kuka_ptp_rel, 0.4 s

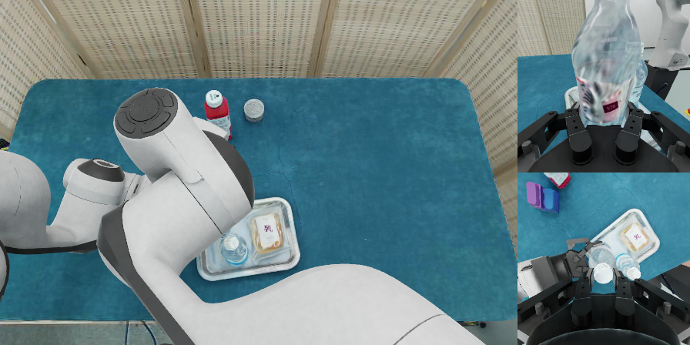R joints 25 7 21 -117 -3 122 24, 395 158 247, 0 -1 -100, -36 -93 1, 30. L joints 33 26 -16 -136 -57 105 114, 399 155 93, -11 -94 -32, -99 12 0, 58. Camera 226 16 872, 37 6 -93, 14 -99 -1

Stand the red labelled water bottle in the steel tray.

R: PTP_REL {A1 -1.17, A2 -1.23, A3 1.02, A4 0.12, A5 0.66, A6 -0.53, A7 -17.74}
R: GRIP(0.4)
L: PTP_REL {A1 0.09, A2 -0.32, A3 0.10, A4 -0.30, A5 -0.42, A6 0.22, A7 0.11}
L: GRIP(18.4)
